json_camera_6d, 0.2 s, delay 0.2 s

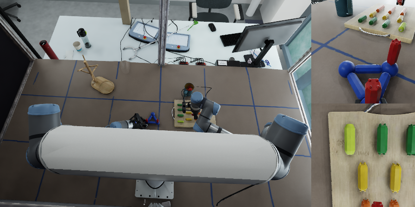R 311 90 1528, 16 43 89, 4 -90 43, 16. L -70 151 1560, 68 -5 73, 46 80 -38, 34. Camera 1489, 1 -44 -90
{"right": {"position": [0.311, 0.090, 1.528], "rotation": [-0.987, 0.028, 0.160, 0.044, -0.904, 0.426], "gripper": 0.016}, "left": {"position": [-0.070, 0.151, 1.560], "rotation": [0.565, -0.601, -0.565, 0.465, 0.798, -0.384], "gripper": 0.034}}

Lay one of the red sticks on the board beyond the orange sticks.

{"right": {"position": [0.441, 0.116, 1.533], "rotation": [-0.828, 0.219, 0.516, 0.032, -0.901, 0.433], "gripper": 0.000}, "left": {"position": [-0.072, 0.154, 1.563], "rotation": [0.572, -0.601, -0.558, 0.463, 0.798, -0.385], "gripper": 0.000}}
